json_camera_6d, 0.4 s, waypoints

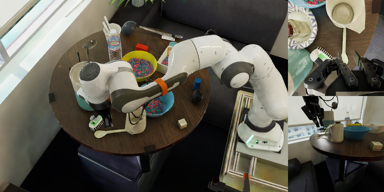R -138 101 1294, 10 52 85, 20 82 -53, 37. Camera 1210, 0 -59 -81
{"arm": {"position": [-0.138, 0.101, 1.294], "rotation": [0.975, -0.223, 0.020, 0.200, 0.824, -0.530], "gripper": 0.037}}

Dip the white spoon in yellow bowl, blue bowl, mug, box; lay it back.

{"arm": {"position": [-0.142, 0.157, 1.373], "rotation": [0.960, -0.272, -0.073, 0.195, 0.828, -0.526], "gripper": 0.037}}
